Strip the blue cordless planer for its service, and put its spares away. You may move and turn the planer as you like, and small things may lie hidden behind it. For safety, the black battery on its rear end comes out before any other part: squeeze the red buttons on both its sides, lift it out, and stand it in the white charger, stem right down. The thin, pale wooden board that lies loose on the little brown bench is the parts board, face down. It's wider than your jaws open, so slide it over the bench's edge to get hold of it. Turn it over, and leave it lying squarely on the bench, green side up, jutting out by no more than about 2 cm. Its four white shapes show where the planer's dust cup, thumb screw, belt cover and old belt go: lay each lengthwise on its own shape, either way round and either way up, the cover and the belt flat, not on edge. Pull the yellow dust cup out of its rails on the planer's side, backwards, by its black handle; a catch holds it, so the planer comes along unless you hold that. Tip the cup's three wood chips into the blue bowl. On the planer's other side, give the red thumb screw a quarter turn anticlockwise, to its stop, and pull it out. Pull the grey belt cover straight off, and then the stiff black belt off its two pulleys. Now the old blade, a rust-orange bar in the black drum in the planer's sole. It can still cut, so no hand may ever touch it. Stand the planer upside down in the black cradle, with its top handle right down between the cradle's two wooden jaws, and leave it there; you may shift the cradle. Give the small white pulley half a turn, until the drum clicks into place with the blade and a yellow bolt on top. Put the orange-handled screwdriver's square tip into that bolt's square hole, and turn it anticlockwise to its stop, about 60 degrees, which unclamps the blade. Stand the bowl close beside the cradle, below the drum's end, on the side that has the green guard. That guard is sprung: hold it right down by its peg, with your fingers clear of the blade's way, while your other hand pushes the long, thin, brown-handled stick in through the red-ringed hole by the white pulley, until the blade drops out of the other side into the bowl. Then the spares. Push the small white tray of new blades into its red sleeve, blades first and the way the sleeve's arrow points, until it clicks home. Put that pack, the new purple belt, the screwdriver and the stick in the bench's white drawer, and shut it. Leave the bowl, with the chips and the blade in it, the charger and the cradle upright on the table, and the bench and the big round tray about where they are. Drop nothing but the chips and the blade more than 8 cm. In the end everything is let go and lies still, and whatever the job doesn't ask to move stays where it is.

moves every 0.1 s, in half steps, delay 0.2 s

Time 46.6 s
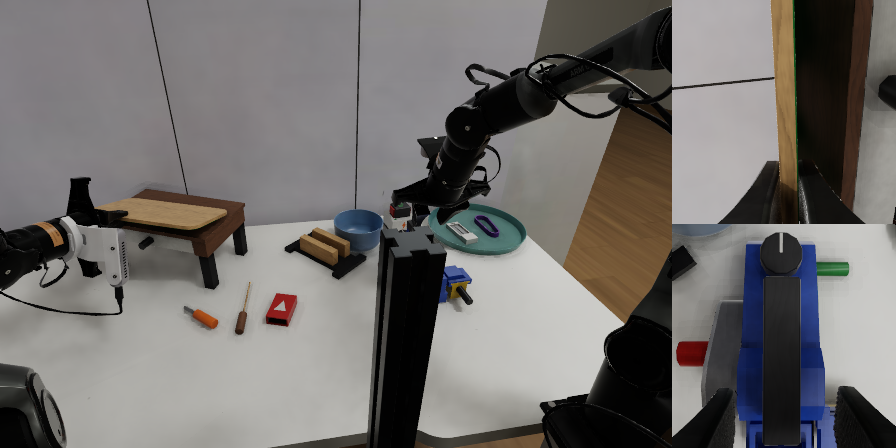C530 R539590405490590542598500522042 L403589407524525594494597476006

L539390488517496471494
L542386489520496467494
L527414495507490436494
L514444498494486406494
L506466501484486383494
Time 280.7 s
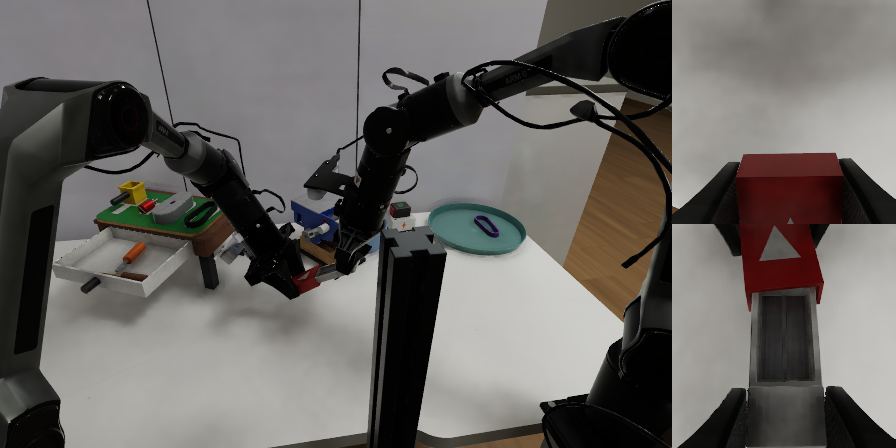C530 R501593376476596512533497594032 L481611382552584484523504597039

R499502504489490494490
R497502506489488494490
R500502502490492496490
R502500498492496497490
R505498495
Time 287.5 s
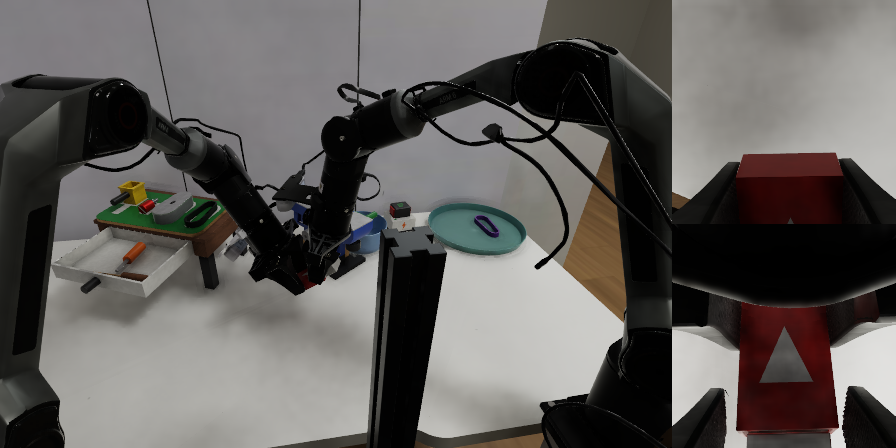C530 R491599380479598503525502597049 L483609382554583485523503597039

R563462535510520502500 L488516498
R566476540510522502500 L492514497
R571488547514526502500 L478502498503510505490
R574494551515526505500 L461490501509520508490
R576498552517528505500 L455482504512524510490
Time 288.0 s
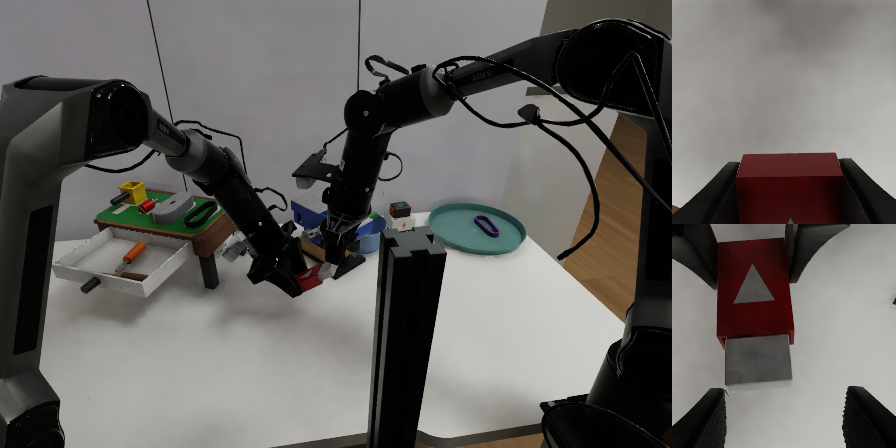C530 R499591383479597508533500594049 L482611382552584485523503597039

R578500556517528505500 L450470508516528511490
R577502558517528505500 L449462511519530509490
R575504558517528505500 L449460511519530509490
R577506558517528505500 L447460511519528509490
R577508558519528505500 L445460511521528510490
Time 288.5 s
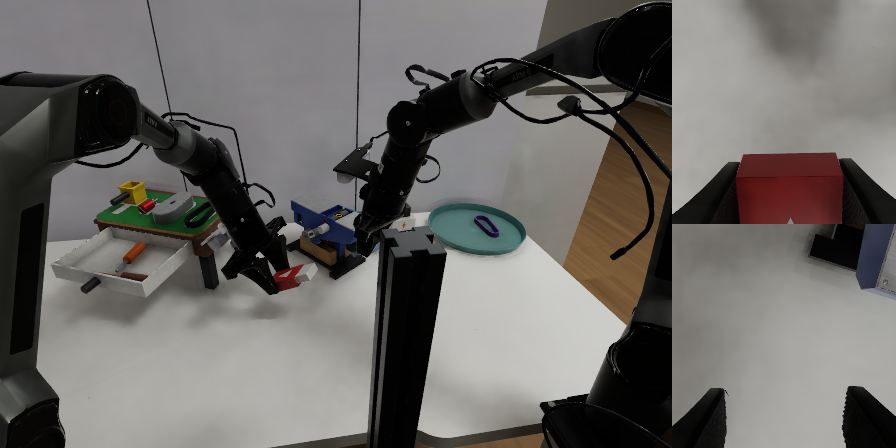C530 R513594392478595521550492586049 L472609383543589484538498592039

R579508558519528505500 L445460511521528510490
R577508558519526505500 L445460511521530508490
R579508558517526505500 L445460511521530508490
R579508558517526505500 L447460511521530508490
R556502542514520502500 L464468508515520507490
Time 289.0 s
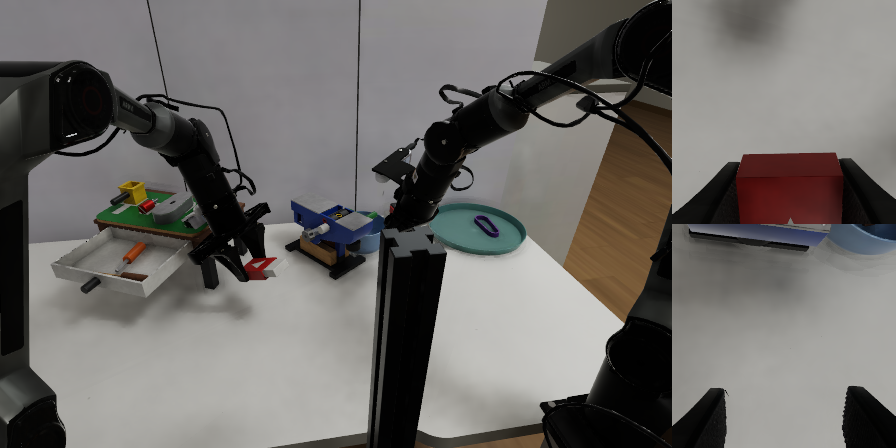C530 R527598403480591535566486574049 L461604385534593488555490583039

R556502540514518502500 L464470508515520507490
R563506543513520504500 L460468509515522507490
R576512552513524504500 L452464510519526507490
R558510539510518504500 L462470508513520506490
R559510537510516504500 L462470510515520507490
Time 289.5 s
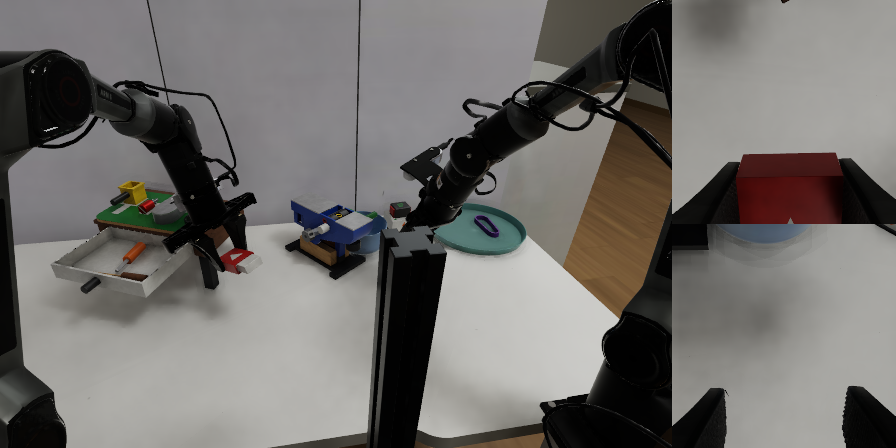C530 R539600411483587547577482561049 L452600387528596493567485572039

R566512542509518506500 L456470509515524509490
R579516548511522506500 L449466511517528509490
R559512535508516503500 L462472510513520506490
R557512534507514505500 L459474511513522506490
R564514540509516506500 L455474513515524509490
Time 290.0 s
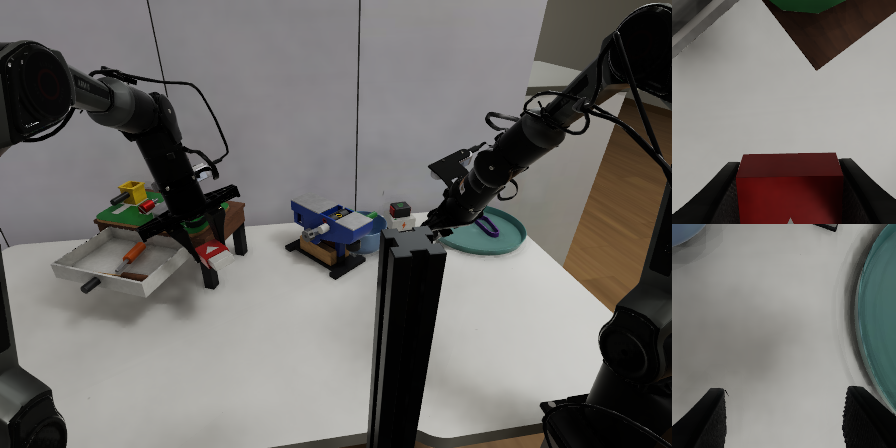C530 R551603420485582555586483549049 L443596389523597498578483560039

R577516548509520508500 L447472515517528509490
R561512535505514505500 L459474513513520506490
R559510537507512505500 L457478515513522508490
R563508545508514510500 L453480516515524509490
R576508554508516512500 L444480517516530511490
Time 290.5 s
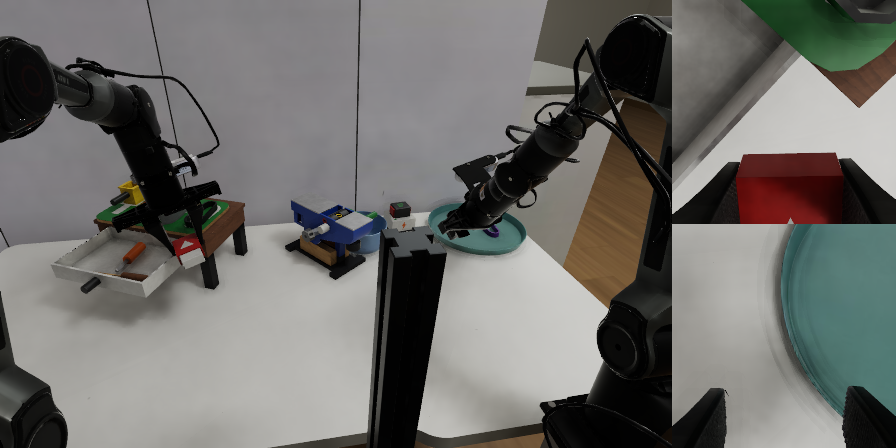C530 R562608426487579560591486538049 L434594390518598501587483547039

R558502542507512507500 L459480515513522508490
R558502542507512507500 L456480519513522508490
R565504548507514507500 L452482522515524509490
R578508556508516512500 L443486525517530509490
R562502543507512507500 L456488521513522508490
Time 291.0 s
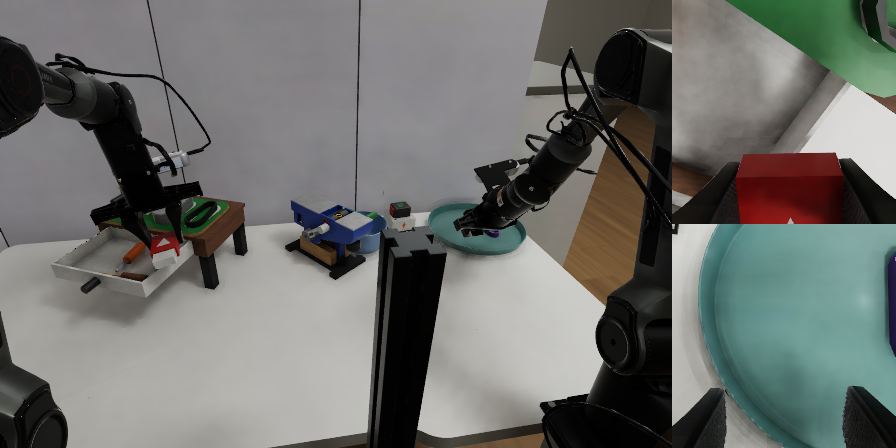C530 R573611434487576563595492529049 L425593392514599504594486532039

R562504541507512507500 L455490525513522508490
R567506544507514507500 L451494526511524508490
R580508552507516509500 L444496529512530510490
R564504540505512505500 L455496523509522508490
R539496523504506501500 L450492528510524510490
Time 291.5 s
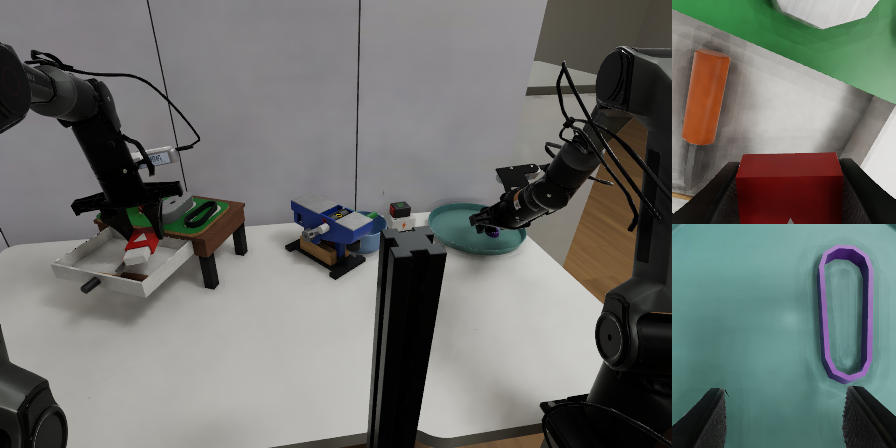C530 R585615442487573567598499519049 L416593395511599508598488515039

R518492511 L446490533510528510490
R512490510 L444490533510530510490
R512490510 L460492521507520507490
R515490509 L467492517505516507490
R513492506 L471492515505514507490
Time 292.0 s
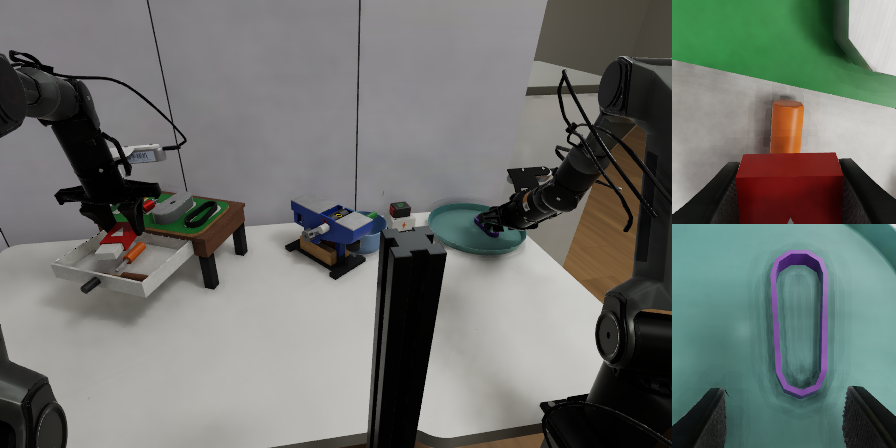C530 R590616445488572568599502516049 L406593400507599512600493497039

R511494504 L473490518505516507490
R508496501 L475490514505514505490
R504498499 L476490512503512505490
R504500499 L478490510503510505490
L482490511501510504490
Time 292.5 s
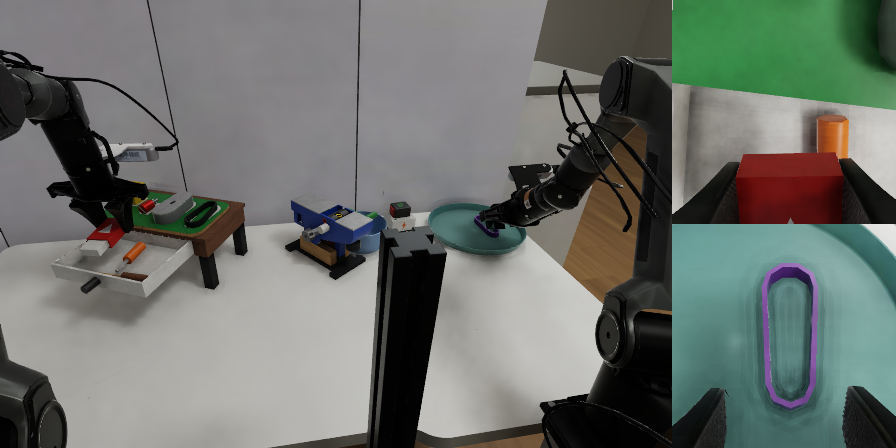C530 R591615446488571569599501516049 L400592403505599515599497488039

L482490509502510502490
L484492509502510502490
L489492506502506502490
L495492505
L497492504
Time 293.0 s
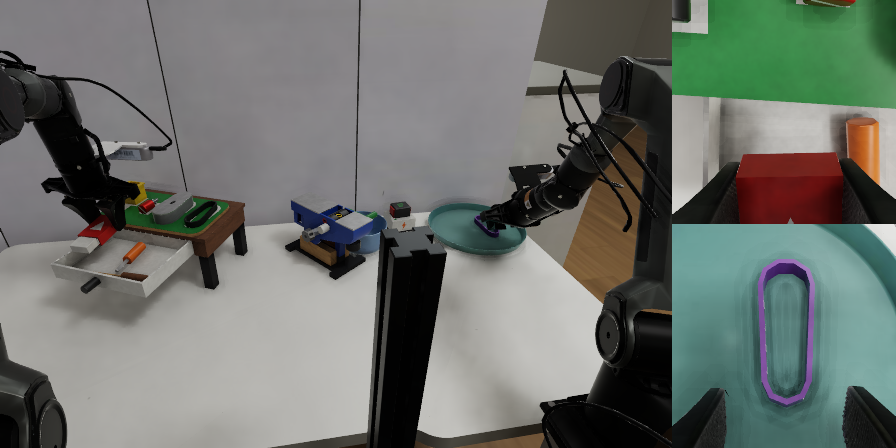C530 R591615446489572569599500516049 L397592404504599515598499482039

L499492504
L500492502
L500492502
L500494502
L500494502
L500496502
hold
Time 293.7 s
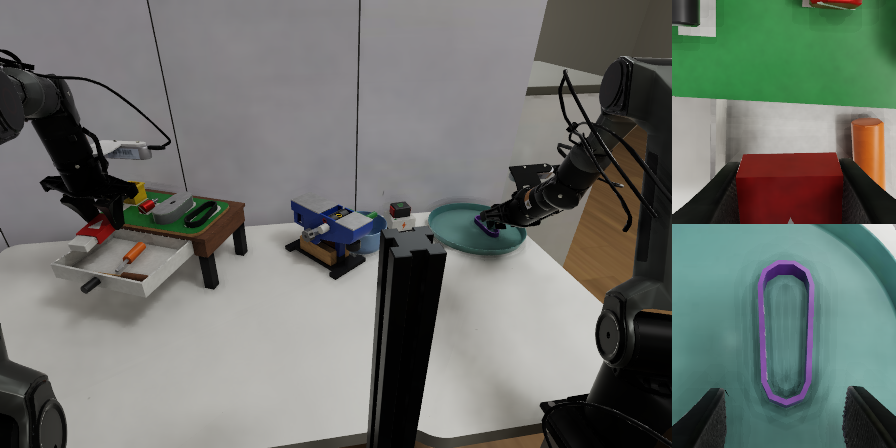C530 R591615446489571569599500516049 L396591405504599516598499481039

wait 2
R498510510 L500518502
R497518520 L501532504
R497520518 L501532504
R495528517 L501538504
R493528517 L501536504
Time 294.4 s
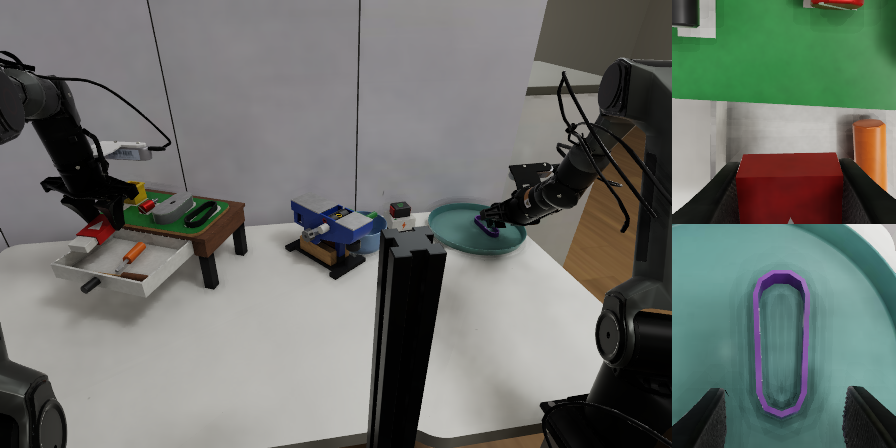C530 R592615447489571570599500515049 L396592405504599516598499481039

R493528519 L503536505
R490522512 L504528503
R490522510 L504524503
R490522508 L504522503
R490522510 L504526503
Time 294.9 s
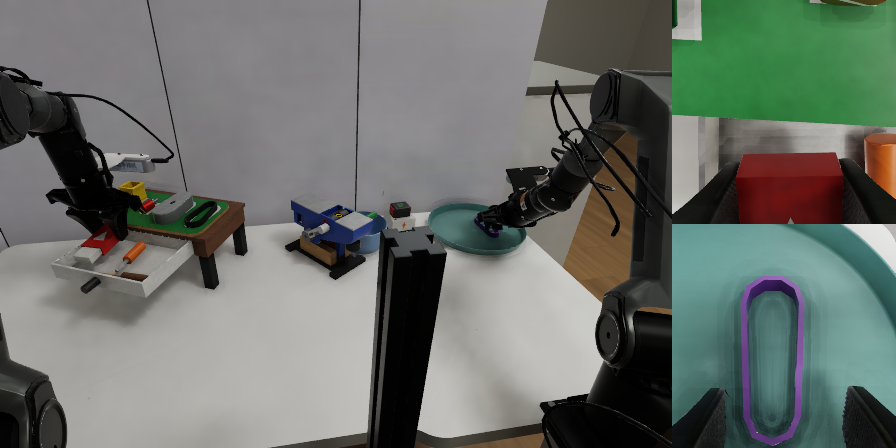C530 R592618451490571570599500514049 L396598405504599515598499481039

R490524512 L504528503
R490522512 L504526503
R491518507 L506520503
R491514503 L506514503
R492512501 L504510501
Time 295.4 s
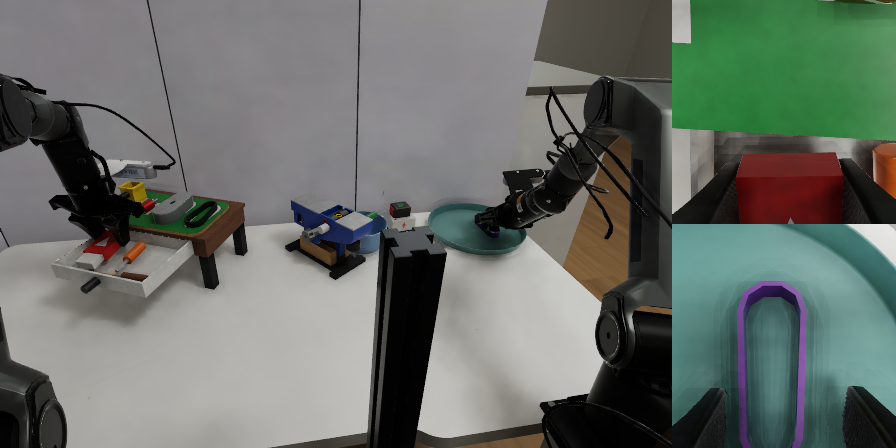C530 R592621453490571570599500514049 L396601405503599515598500481039

R492512501 L506510501
R492512499 L506510501
R492512499 L506508501
R492510499 L504508501
R496506499 L504504501
L504502501
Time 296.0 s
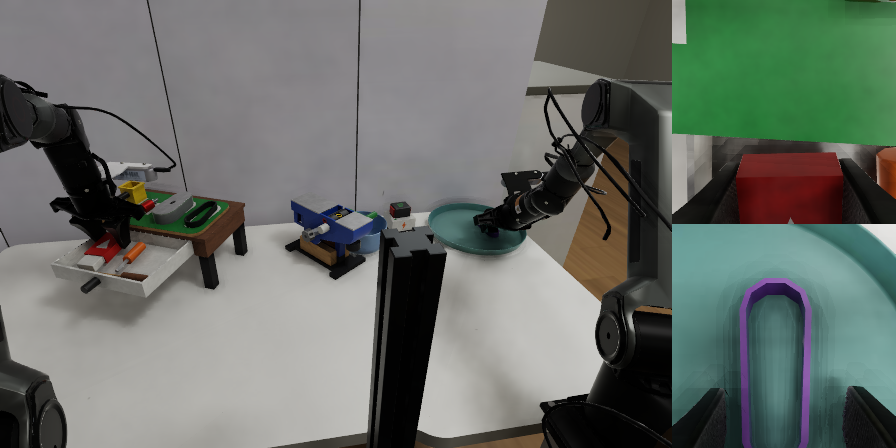C530 R591622454490571569599500515049 L396602405503599515598500481039

L504500501
hold
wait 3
R500500500500502500460 L502500500500500500514
R500498500500500500460 L500500500500500500511
R500500500500500500464 L500500500500500500509
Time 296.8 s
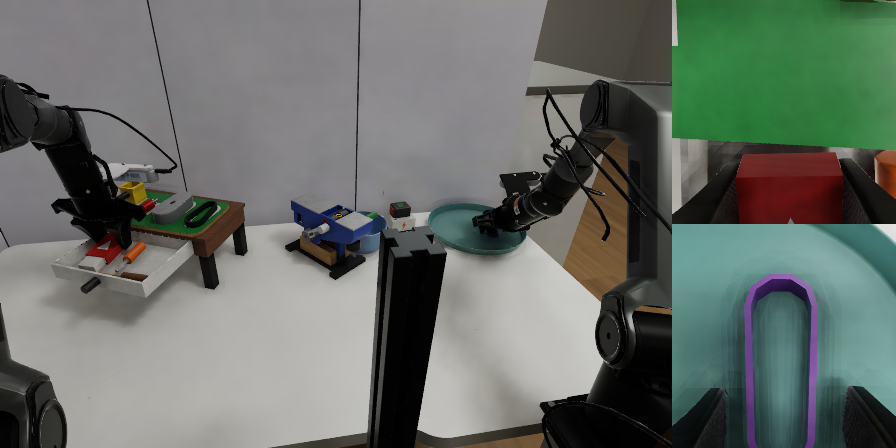C530 R591622453489572569599500515049 L396603406503599515598500481039

R498500500500500500473
R500500500500500500473
R498500500500500500473
hold
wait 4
R500472498 L500472498
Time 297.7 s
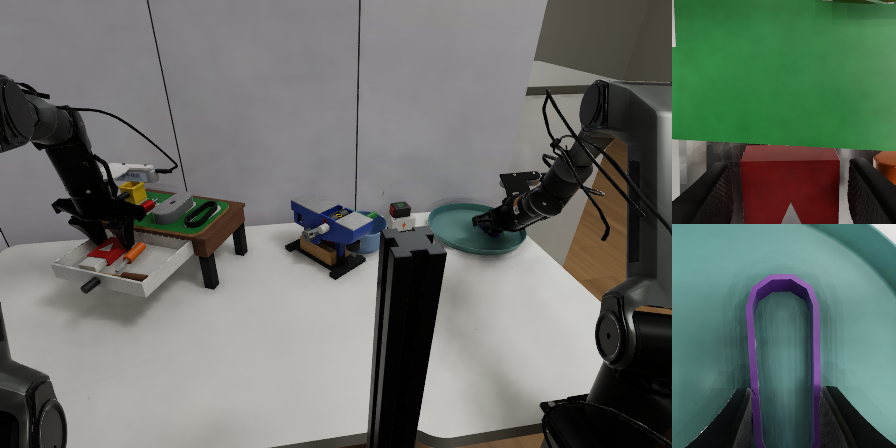C530 R591622454490571569599500515028 L396603406503599515598500481049

R501444496 L500446498502500500500
R486430487500502510490 L503422496504498501500
R470428476501504520490 L505408495
R456444464499506528490 L534424494506494489500
R446454458498508534490 L562442493506492479500
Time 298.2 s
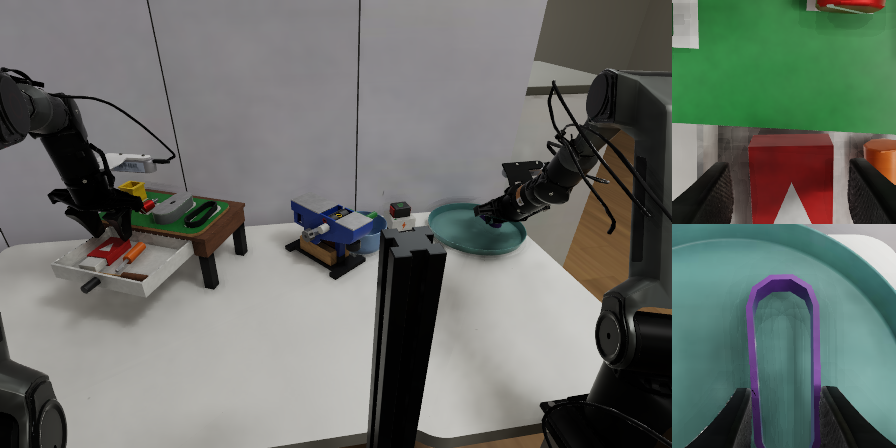C530 R591616454489571570599501515028 L396598406503599516598500481049

R444462462500506535490 L576458493505490472500
R444462462500504535490 L587466491503488470505
R444460462500504535490 L590468487504488468505
R444458462500506535490 L590468487502488468500
R442460459500506536490 L590468487502490468500
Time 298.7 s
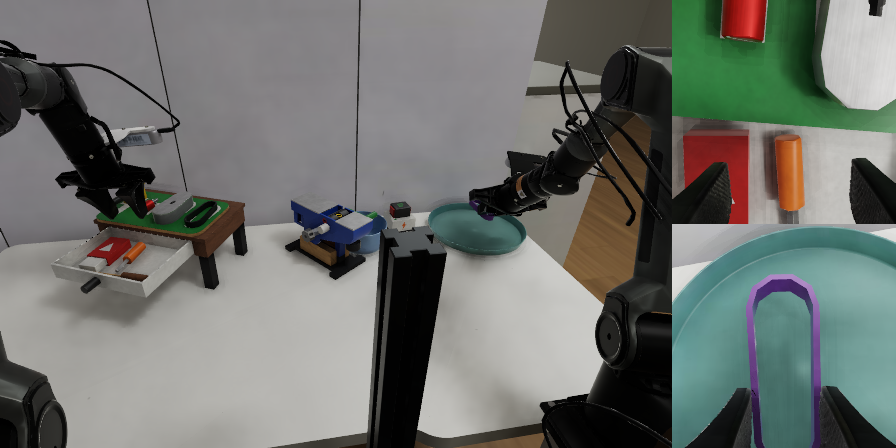C530 R581606446479568570597522508028 L408586405516597521598487486052

R442460459500506536490 L591468489502490468500
R442460459500506536490 L590468487500490467500
R442458459500506536490 L591466489500490465500
R442458459500506536490 L591464489498490465500
R442458459500506536490 L589464489498492465500
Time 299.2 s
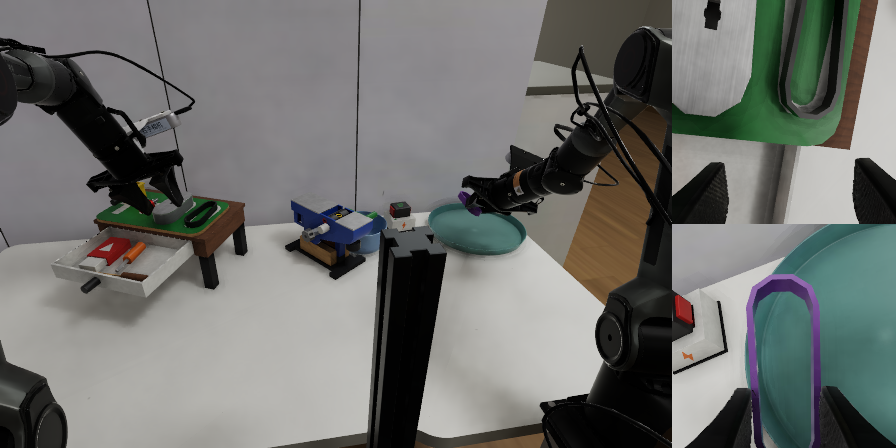C530 R572600439469564571591541503028 L424582403533592523595468493053

R444460460500506536490 L589464489496492467500
R444460460498506536490 L591462487496494467500
R444458462498504536490 L591462487496494467500
R444458460498504536490 L591460487496494467500
R444458460497504538490 L589460489494494464500
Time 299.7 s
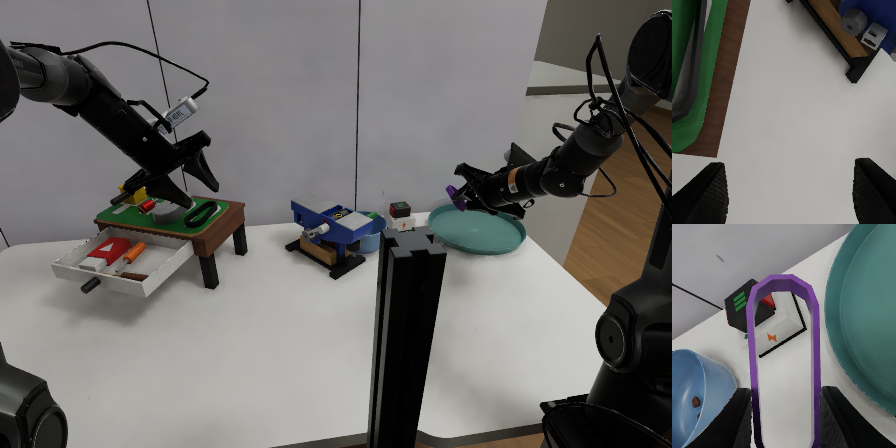C530 R561592431459556572579561498028 L443576402552581525584446500053

R446458460497504538490 L587460491494494466500
R446458460497504538490 L587460491494494466500
R444456458497504538490 L587458489494494466500
R446458458498504536490 L585460490496494467500
R448456459498504536490 L585458492496494467500
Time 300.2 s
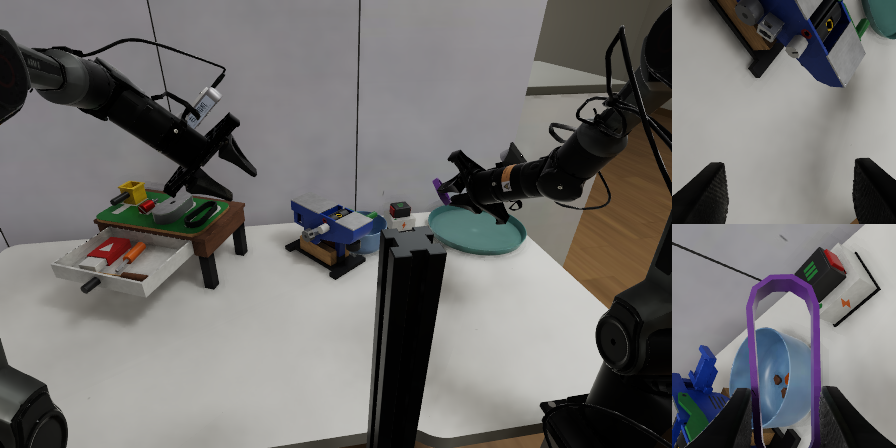C530 R550585424450547573563578493028 L461570400569569524570428506053

R448456459498504536490 L585458492496494465500
R450456461498502536490 L583458492496494467500
R450458459498502536490 L583456492496494467500
R452458459498502536490 L585454492494494466500
R452456459498504536490 L585454492494496466500
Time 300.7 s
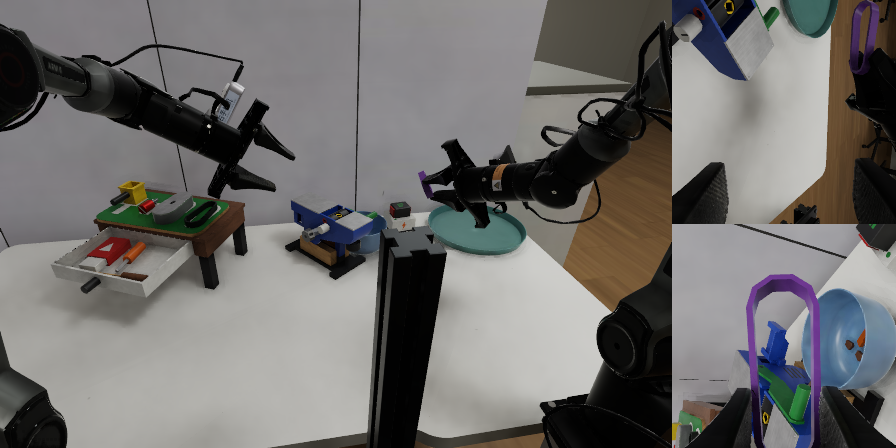C530 R541578417444538573546588490028 L476564399580554525553416512053

R454456460496504536490 L587454491494496466500
R454456460495502538490 L585456490494496466500
R456456460495502538490 L585458490492496466500
R451450457497502542490 L556470495496498477500
R445444454496502544490 L529484499498498487500
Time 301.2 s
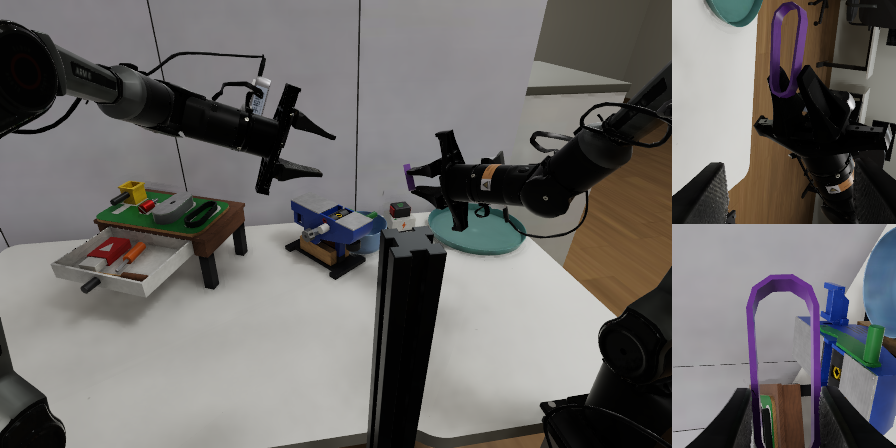C530 R532571409438527574525596486028 L494557398589537526533407518053

R459456465498502536490 L508498501
R463456465496500534490
R465458466496500534490
R463458465496498532490 L503502496
R477468478498500524490 L503502496
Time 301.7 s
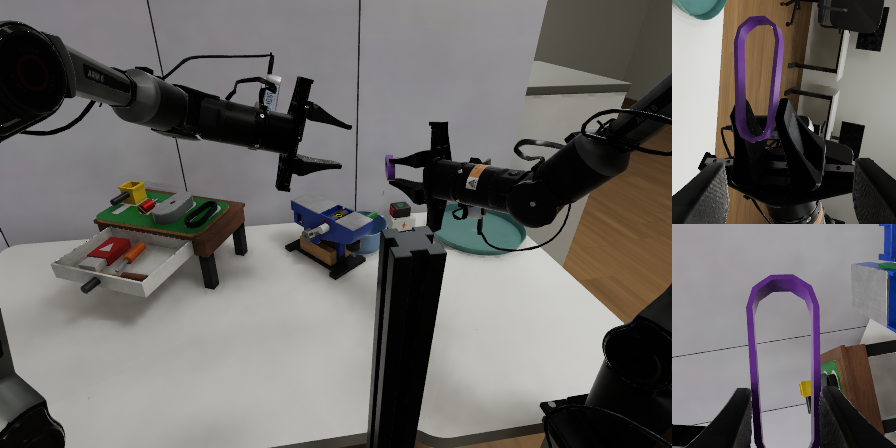C530 R521563401434514574500598481028 L500553398592529528524405520053

R485472481499500520490
R485472481499500520490
R485472479499500518490
R489476482499500518490
R491478484500500514490
